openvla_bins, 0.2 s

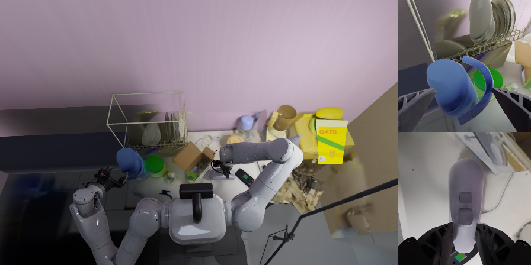R 165 238 1314, 1 50 87, -1 -87 50, 27. L -424 204 1128, 27 -38 89, 94 32 -15, 79. Camera 1381, 0 -50 -87

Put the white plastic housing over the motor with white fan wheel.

126 130 133 128 128 128 0 128 128 128 128 128 128 255
